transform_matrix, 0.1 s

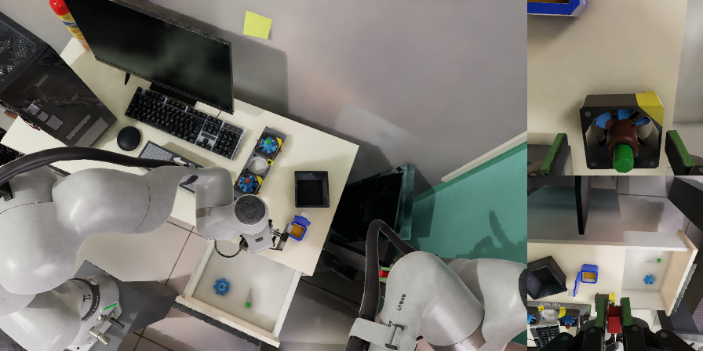R 434 -376 325, -5 26 -97, -98 -18 0, 12. L 417 -27 39, 2 1 -100, -100 -9 -2, 85. Camera 294 -122 1147, 26 13 -96, 47 -88 1
right matrix: 0.169 -0.984 -0.049 0.434 -0.950 -0.176 0.258 -0.376 -0.262 0.003 -0.965 0.325; gripper: 0.012
left matrix: 0.089 -0.996 0.018 0.417 -0.996 -0.088 0.007 -0.027 -0.005 -0.018 -1.000 0.039; gripper: 0.085

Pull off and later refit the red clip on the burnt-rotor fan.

right matrix: 0.171 -0.984 -0.048 0.434 -0.950 -0.177 0.258 -0.376 -0.262 0.001 -0.965 0.325; gripper: 0.000
left matrix: 0.088 -0.996 -0.001 0.412 -0.996 -0.088 0.007 -0.025 -0.007 0.001 -1.000 0.053; gripper: 0.086
